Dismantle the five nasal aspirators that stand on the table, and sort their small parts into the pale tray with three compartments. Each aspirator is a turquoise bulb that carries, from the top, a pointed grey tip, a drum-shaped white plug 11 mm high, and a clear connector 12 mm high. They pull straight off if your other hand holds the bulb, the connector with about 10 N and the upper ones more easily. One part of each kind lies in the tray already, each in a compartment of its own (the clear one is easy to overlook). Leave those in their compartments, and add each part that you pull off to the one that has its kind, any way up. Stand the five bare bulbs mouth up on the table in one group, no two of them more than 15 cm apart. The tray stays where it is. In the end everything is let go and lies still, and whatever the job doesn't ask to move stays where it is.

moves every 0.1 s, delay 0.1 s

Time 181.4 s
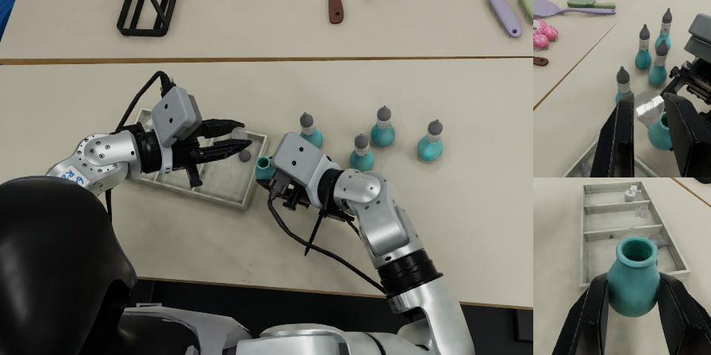C566 R468674322416536541545501589028e518654259 L465652328585541532535500406018e401655290

R501537485500494500490 L451547533497489504490
R500530491500497499490 L449550537498488505490
R499517496 L457551531498490504490
R499509497 L464553525498491505490
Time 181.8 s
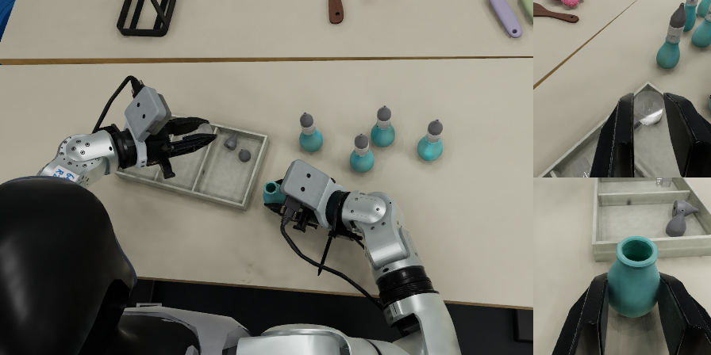C566 R468685318414536537540500592028e516657256 L447669341578546542548498412018e392656283

R499504497 L478544513498495504490
R499502497 L489535505499498503490
R498502497 L496521499
R498502497 L497512498
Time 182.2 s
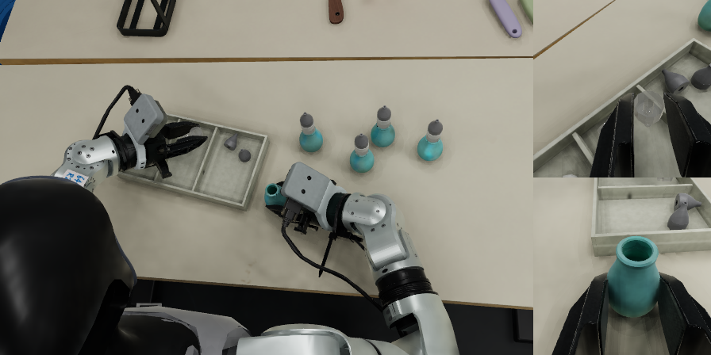C566 R468686317415537537539500592028e516657256 L442681345575548544551499414018e392658281

R498502497 L498506498
R499501498 L498505498
R499501498 L498506498
R499501498 L498505498
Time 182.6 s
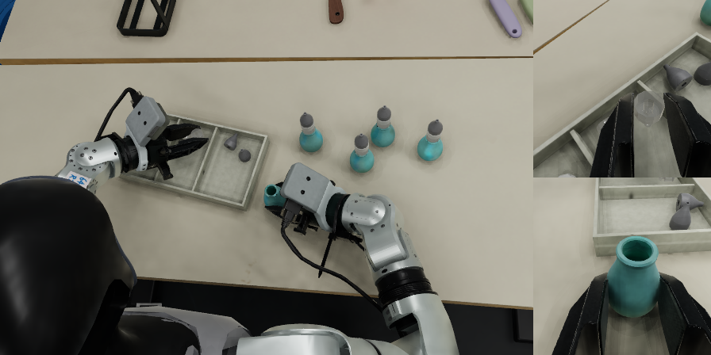C566 R468686317414537536539500592028e516657256 L442681345575549544551499414018e392658281

L498504498
L499502498
hold
hold
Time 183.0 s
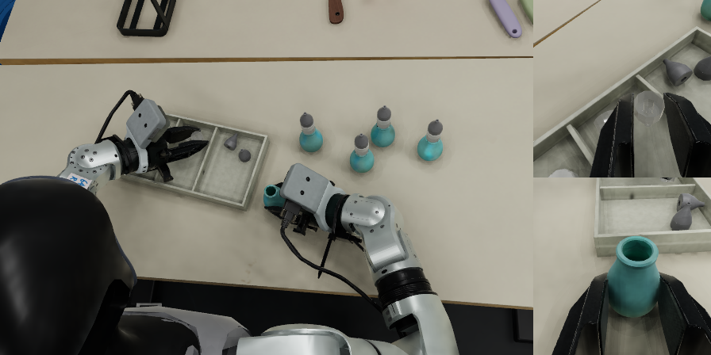C566 R468686317414537536539500592028e515657256 L442682344575549544551499414018e392658281

hold
R500501500499500501524 L500500500500500501516
R500500500499500500524 L500500500500500501516
R500500500500500500519 L499500500500500500513
R502497503
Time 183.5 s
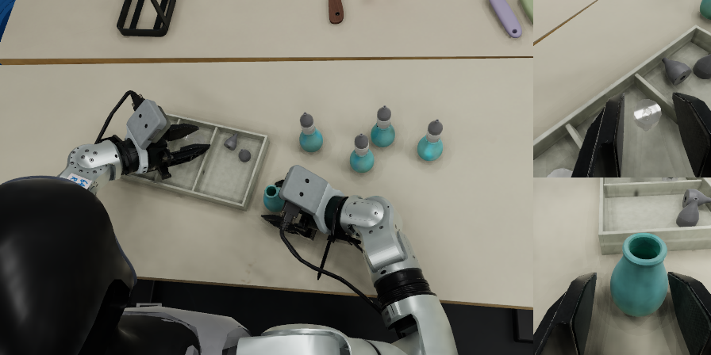C566 R467687316414537535539502592049e516657256 L442682344575550544551499414032e392658281

R512490499 L501487498
R522483495 L502475495
R538477493501504501500 L516462483501504497500
R547473494501508502500 L531454473502508495500
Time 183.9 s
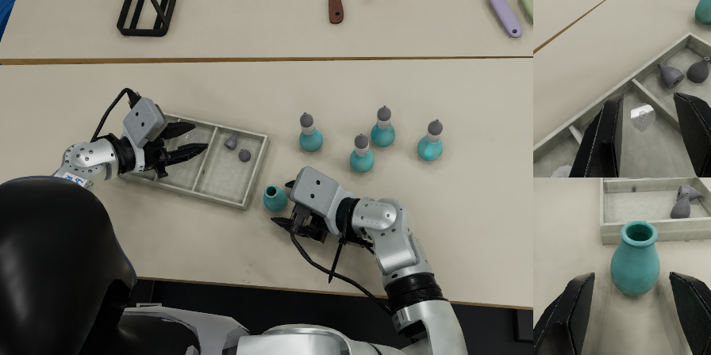C566 R473684314415538536539502592050e518655253 L442678342575550544551500414033e392658281

R561478505502520501505 L542450466503510494500
R567485513503529501505 L544452464503510494500
R573490520504536500500 L540456467503510494500
R578493521503538500500 L535462470503509495500
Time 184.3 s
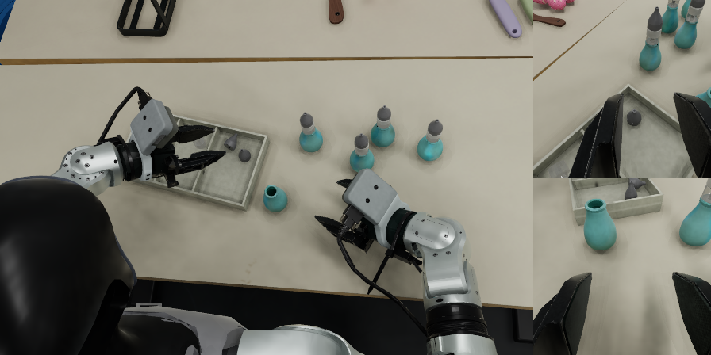C566 R493680313425538555560503580055e522649244 L455662331582544536541499409033e394658283

R580493521503539500500 L525473479502506497500
R581495519501539500500 L518480485501504498500
R571501519500535499500 L508490493
R562507518500531499500 L504494497
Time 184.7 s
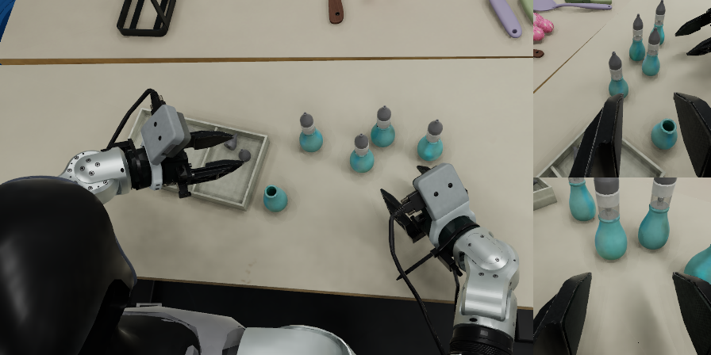C566 R519679319456537582589502546055e521649241 L463654323586540531534499406033e399658286

R537512516500519500500 L502497500
R519515512500509499500 L502497501
R507512505499503498500 L502496501
R504508500 L502497501
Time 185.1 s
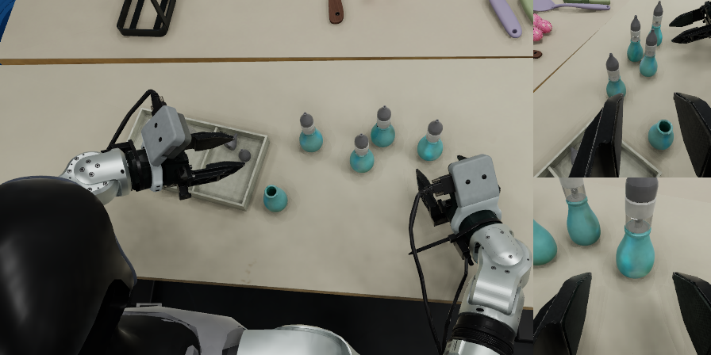C566 R530682324474535590596503527055e521651244 L463653323586540531534499406033e400657286

R504503499 L501498501
R504502499 L501499501
R504501499
hold
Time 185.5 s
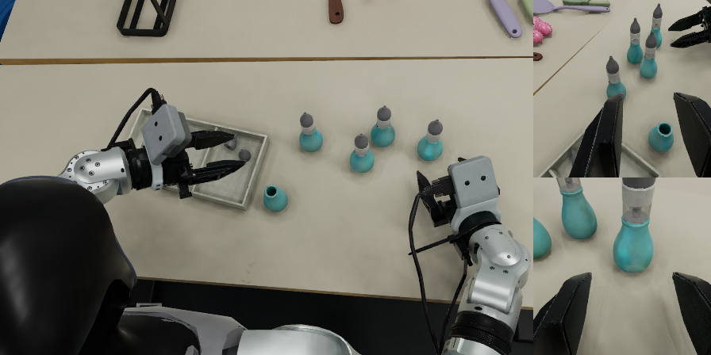C566 R530683324475536590596502527055e520652245 L464653323587540531534499406033e400657287

hold
hold
R498502510
R495506520
R492509526
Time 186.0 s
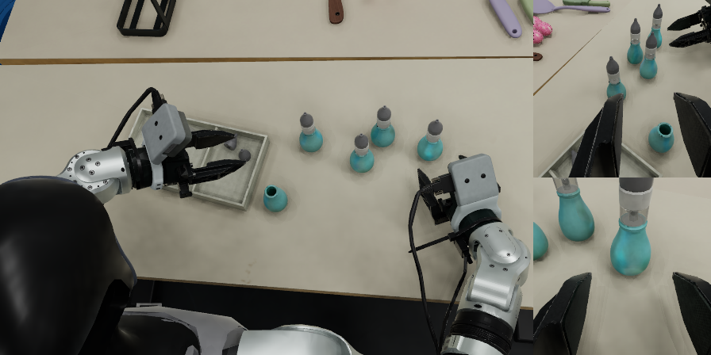C566 R530683328475535590596500526055e520652248 L464653323587540531534499406033e400657287

R492515523
R494512517498500500495
R495509512498500500495
R496506506499499500460
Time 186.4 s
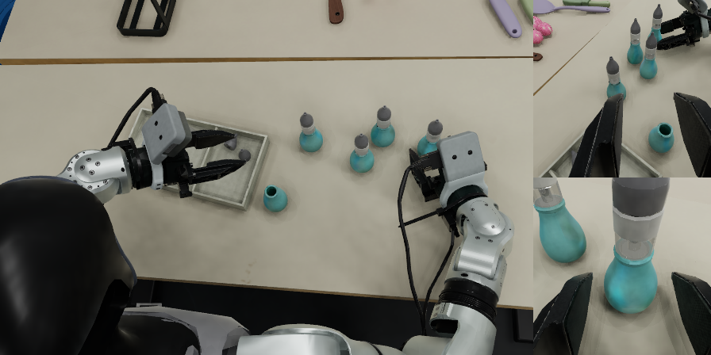C566 R529686335476536590597501526051e519654255 L464652323587539531534499406033e400657287

R497503503499499500460
R497501501500499500463
R497501501499499500470
R497501501499499500472
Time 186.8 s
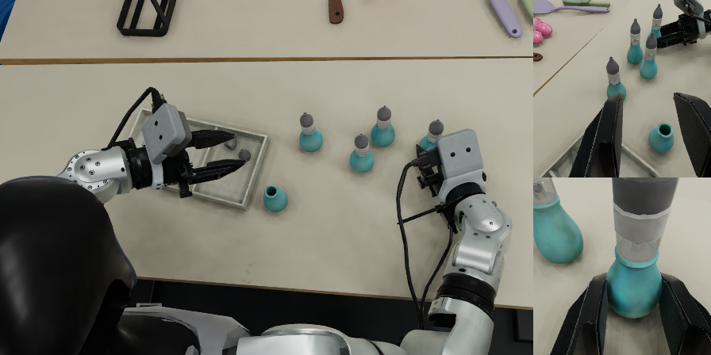C566 R529686336476536590597501526029e519654256 L464652323587539531534499406033e400657287

R497501501499499500472
R500490492500499500472
R503479483
R491469471500495501490
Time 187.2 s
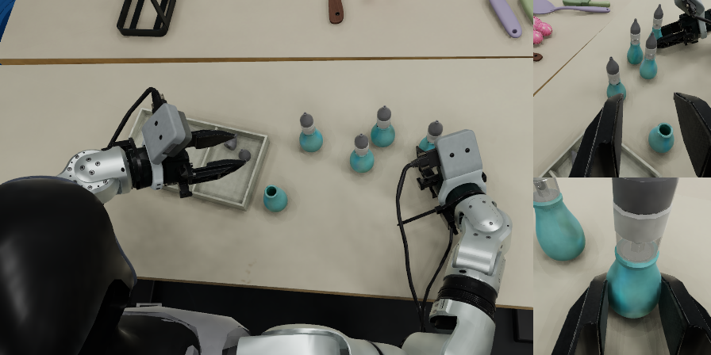C566 R529686333475539589596500527028e519653253 L464652323587539531534499406033e400657287

R476459470503490502490 Le495498500
R450463471504482502490 Le494498500
R435469473504477502490
R424475480504473502490
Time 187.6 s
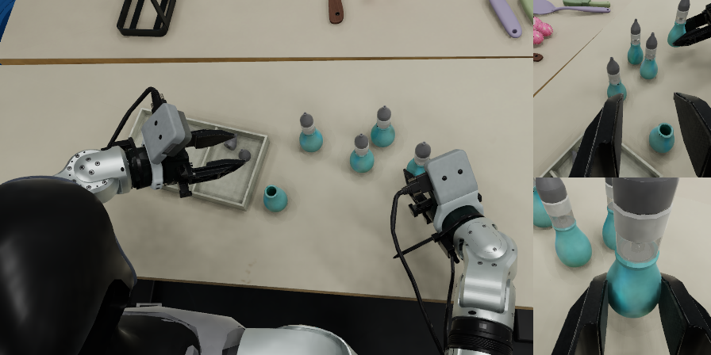C566 R516676321460539583590501543028e522648242 L464652323587539530533499406033e399657287

R422479484502471501490
R419486495501470501490
R418492502500470501490
R426498509499473501490
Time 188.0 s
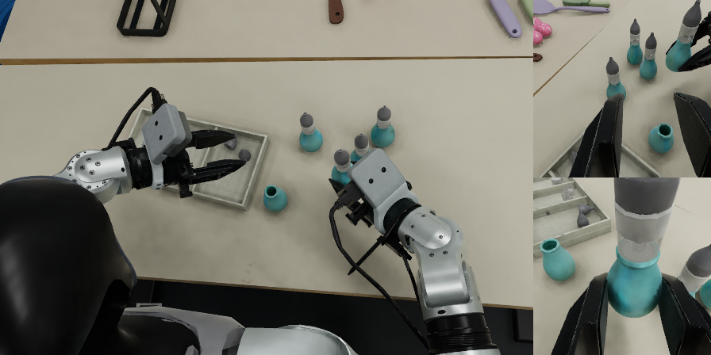C566 R487668321433535565569499572028e523648246 L464652323587539531534499406033e399656287

R435503510498476500490
R454506507497483500490 L505500502
R469508503496488499490 L511500504
R486506501497494499490 L517500507
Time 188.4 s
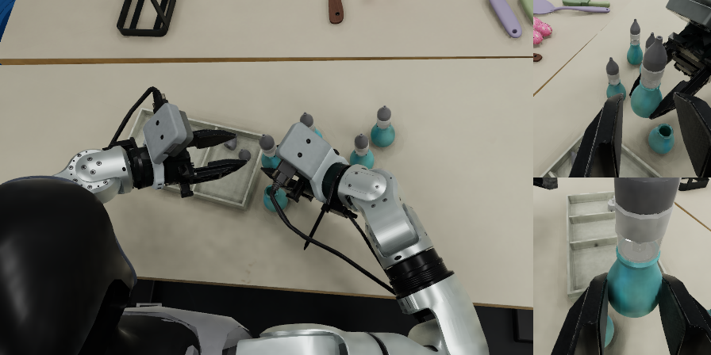C566 R470668325420535548551499586028e521651260 L465652323587539530533499406033e400656288

R494503501 L520501509
L516502509
R499498501 L512502507
R499497501 L506501503
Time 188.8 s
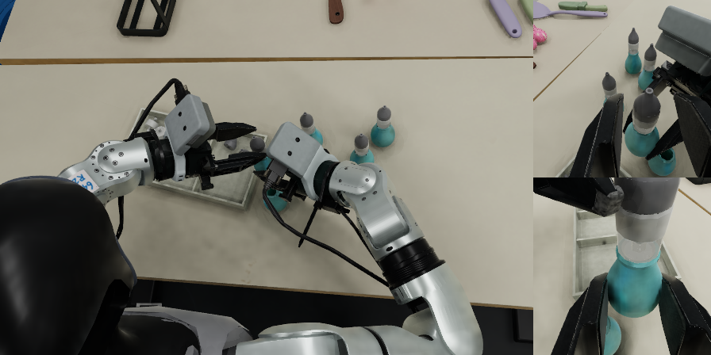C566 R467670325419538544548501588028e520651262 L471652325587540530533499406033e404655290

R499497501 L502500502
R499497501
R500497501
R500498501
hold
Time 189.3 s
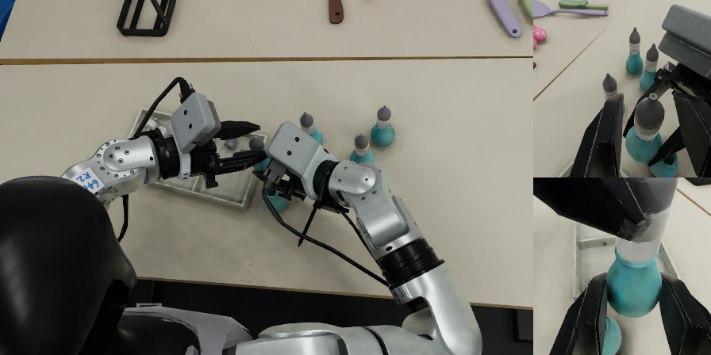C566 R467670325418537544548501588030e520651262 L472653326587540530534499406033e405655291

hold
hold
L500499500500500499467
L500500500500500499467
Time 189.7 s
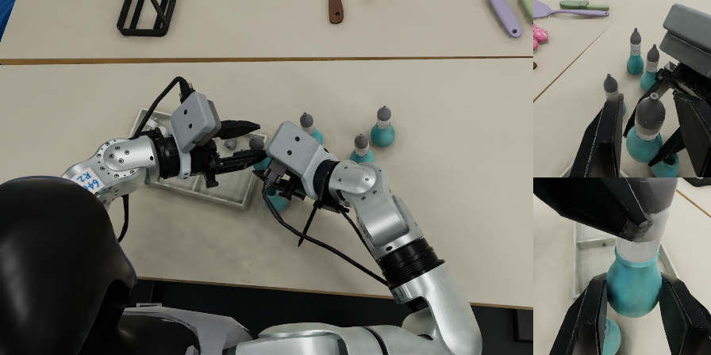C566 R467670325418537544548501588030e520651262 L472653326587540531534499406026e405655291

L500499500500500500481
L499500501500500500482
L499501500500500500482
L500500500500500500482
L500495500
L500491500
L499487500
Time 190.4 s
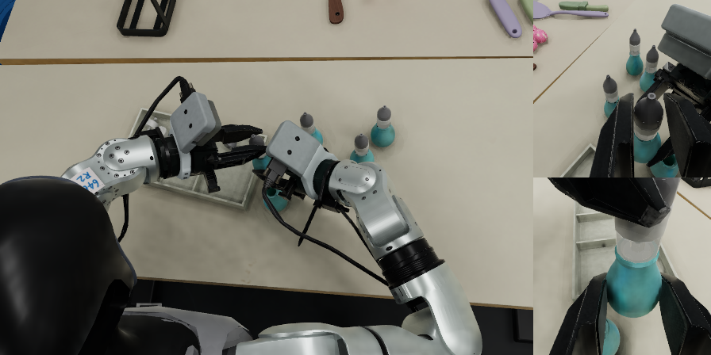C566 R467669325418536545548501588030e520651262 L472652326586540530533499406019e406655291

L499484501
L499488500
L500491499
L485498501
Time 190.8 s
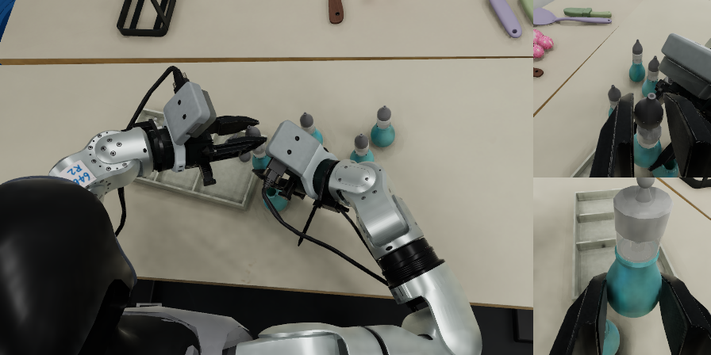C566 R467669325418536545548501588030e520651262 L472647326586539531534500406019e407653293

L471503504499499501490
L464525509499497502490
L465546513497494503490
L468561517497493504490
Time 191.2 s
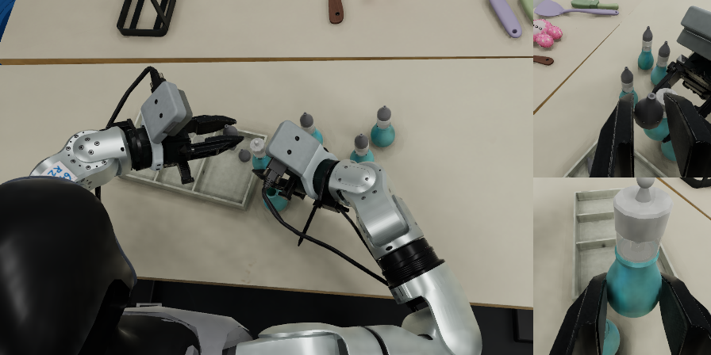C566 R467669325418537545548501588030e520651262 L463651329585541533537500407019e400653291

L470564519497492505490
L477561515497494505490
L481558512498495505490
L489545506499497504490
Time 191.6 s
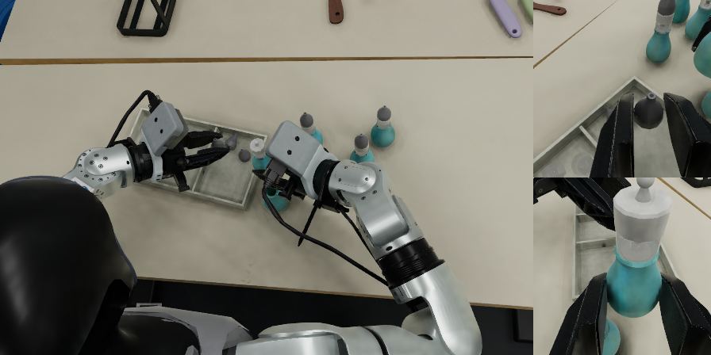C566 R467669325418537545548501588030e520651262 L453674336579547540545499411019e393658281

L494534501498499503490
L498519498
L498511497
L499507496
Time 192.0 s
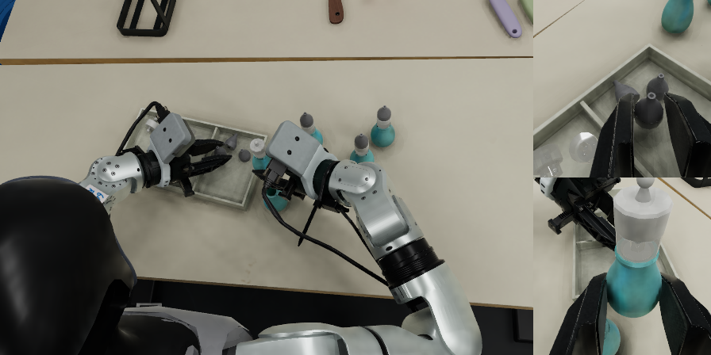C566 R467669325418537544548501588030e520651262 L452681337577549540546500411019e393660279

L499506496
L499506496
L499506496
L499504498
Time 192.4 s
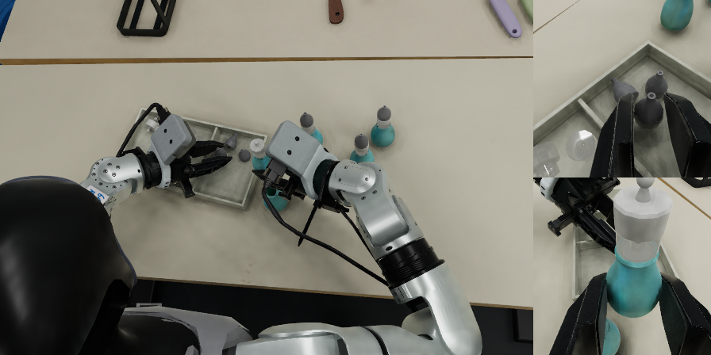C566 R467669325418537544548501588030e520651262 L452682336577550540546500411019e393660279

L499502499
hold
hold
hold
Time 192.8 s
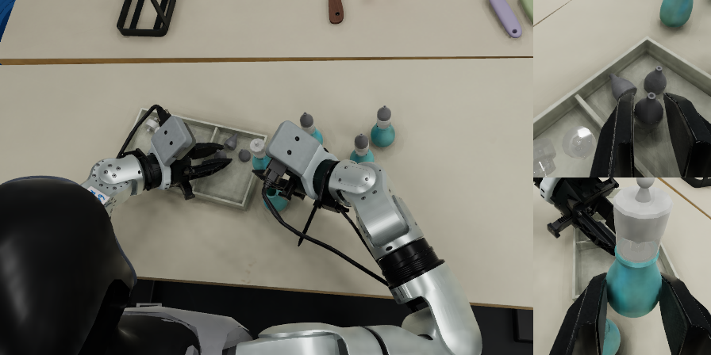C566 R467669325418537544548501588030e520651262 L452683336577550540546499411019e393660279

hold
L500500500500500500515
L500500500500500500515
L500500500500500500513
hold
L500487497
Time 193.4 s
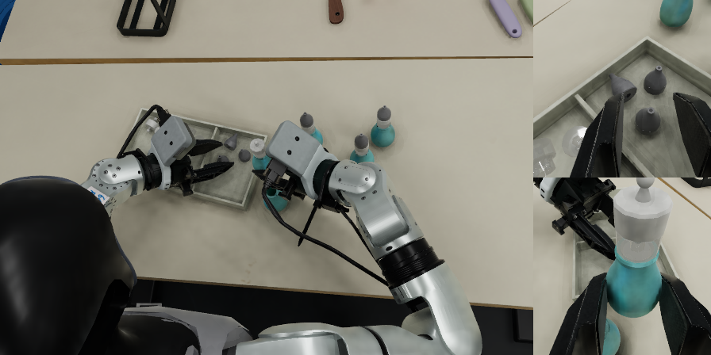C566 R467669325418537544548501588030e520651262 L452683336577550540546499411033e393660279

L500475495501501499500
L510456484502504496500
L520444476504507493500
L529438471505510492500
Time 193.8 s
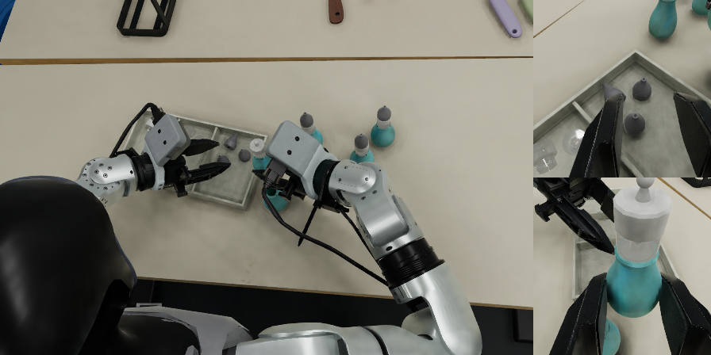C566 R467669325418537544548501588030e520651262 L454672331580548537543498410033e393659280

L532439470505510492500
L537457483504507494500
L539476497502504497500
L532491506
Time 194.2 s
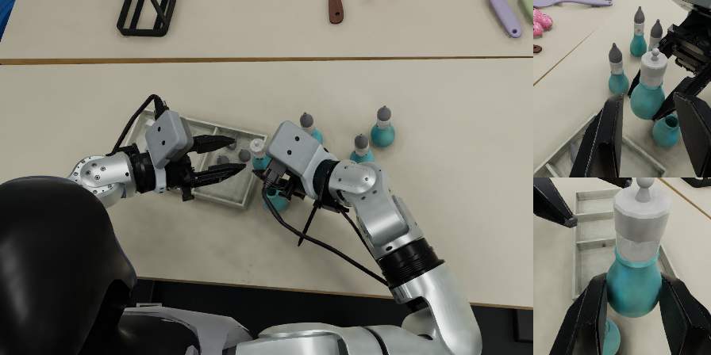C566 R467669325418537544548501588030e520651262 L465656324587539531534499406033e398658284

L524500508
L511502507
L505500504
L502497502
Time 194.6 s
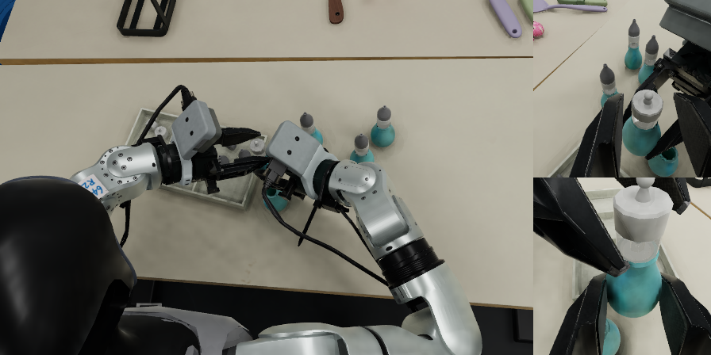C566 R467669325418537544548501588030e520651262 L472657325587540530534497406033e404657288

L502495502
L502495502
L502496502
L502497501
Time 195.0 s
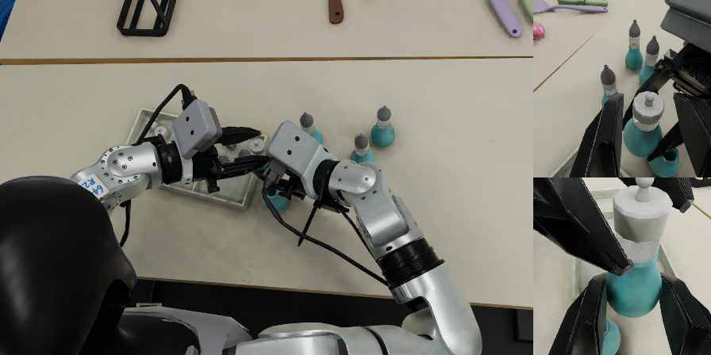C566 R467669325418537544548501588030e520651262 L472656325587539530534498406033e404657289

L501498501
hold
hold
hold
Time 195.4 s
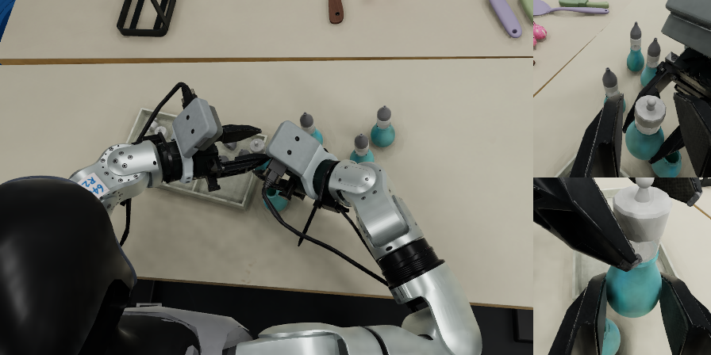C566 R467669325418537544548501588030e520651262 L472656326587539531534499406033e404657289

hold
L500500500500500500467
L500500500500500500467
L500500500500500500481
L500500500500500500482
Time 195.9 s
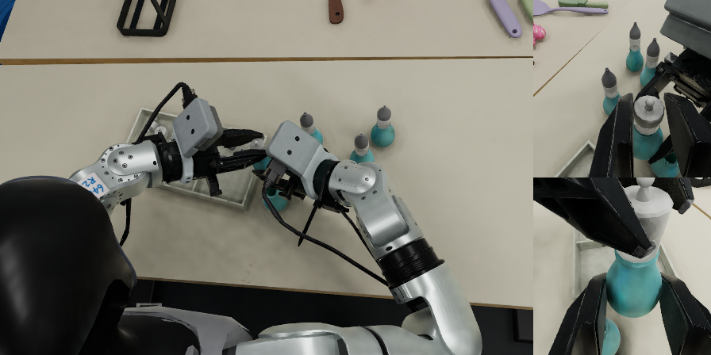C566 R467669325418537545548501588030e520651262 L472656326587539530533499406019e404656289

L500500500500500500482
L500495500
L500490500
L500484500
L499479501
R501502500 L500479501
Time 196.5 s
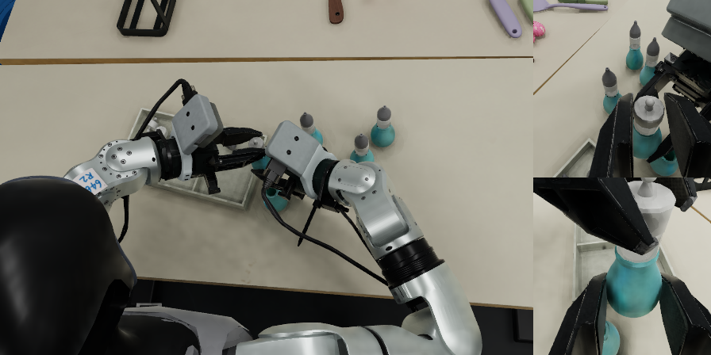C566 R467669325418537544548501588030e520651262 L472652326586540531534500406019e406655291

L500486499
L486494499
L470497501500499500490
L454509508499494500490
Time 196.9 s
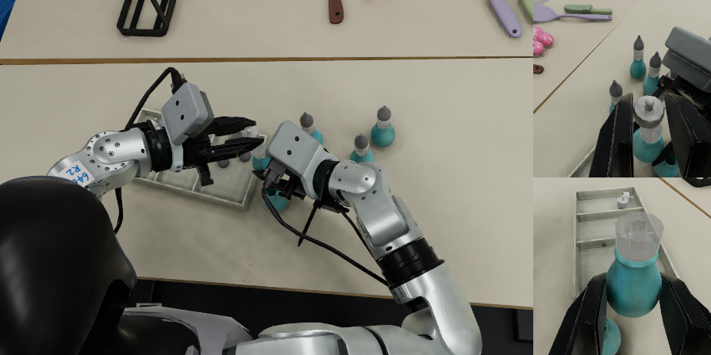C566 R467669325418537544548501588030e520651262 L467648327585540533535501406019e403653291

L445520514498490500490
L441529520498487501490
L442528523500485501490
L441531525499484501490
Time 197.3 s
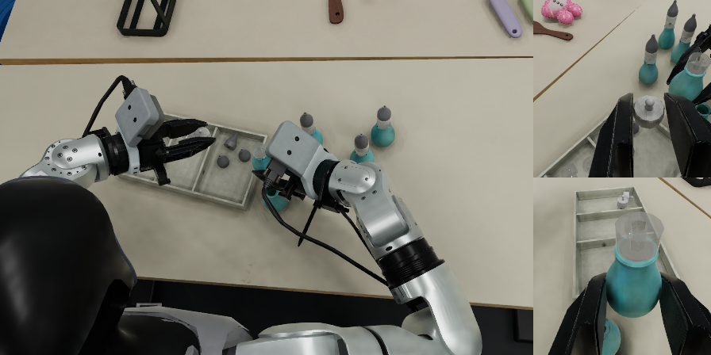C566 R467669325418537544548501588030e520651262 L450656333580543541546499411019e392655285

L439530526499483502490
L437532526499483502490
L437533526498483502490
L447536520498486502490
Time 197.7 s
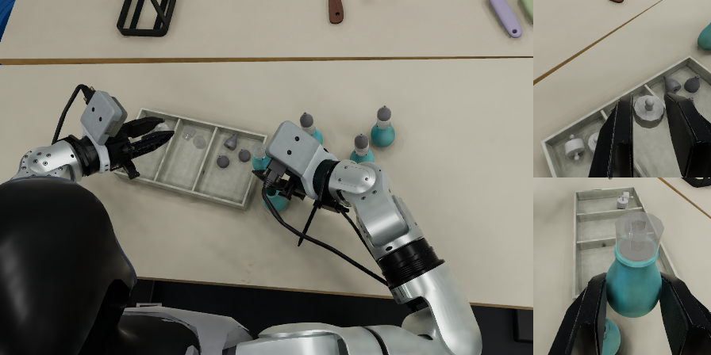C566 R467669325418537544548501588030e520651262 L428669344568546557565498424019e385656277

L457539515498489503490
L475534507498494502490
L487528501498497502490
L496518497
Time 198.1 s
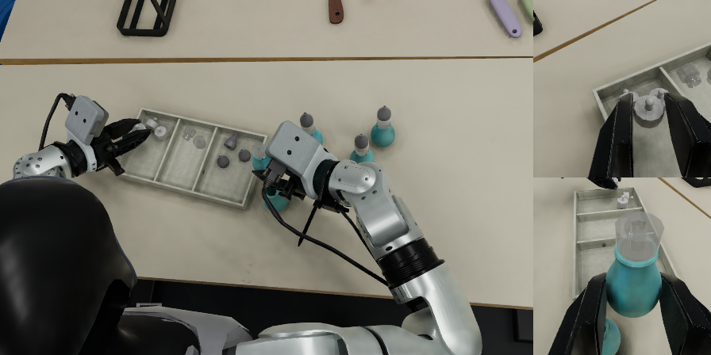C566 R467669325418537544548501588030e520651262 L418679349561549563572499431019e385657275

L497511496
L498506496
L499505496
L499505496
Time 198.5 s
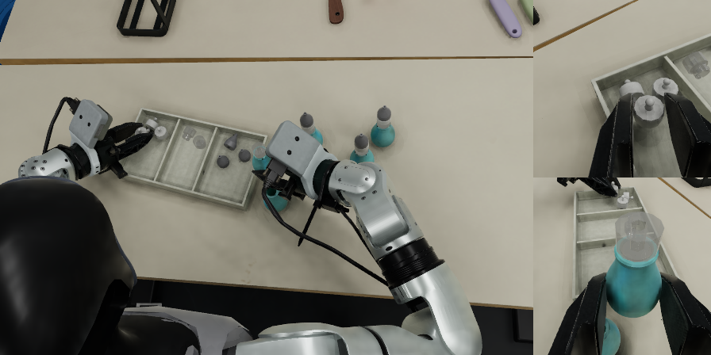C566 R467669325418537544548501588030e520651262 L418681349561549562572499431019e386657275

L498504496
L498503497
L499501498
hold
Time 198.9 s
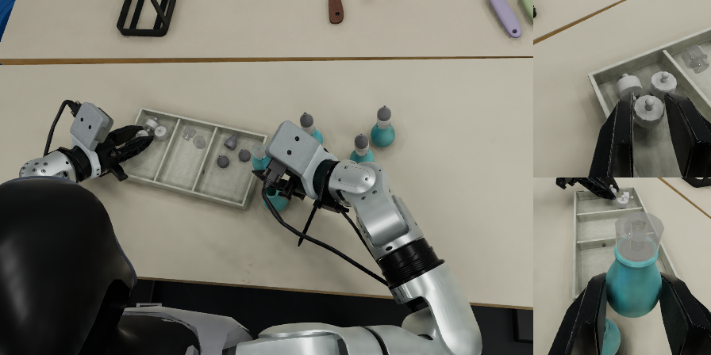C566 R467669325418537544548501588030e520651262 L418682348560550562572499431019e386657274

hold
hold
hold
hold
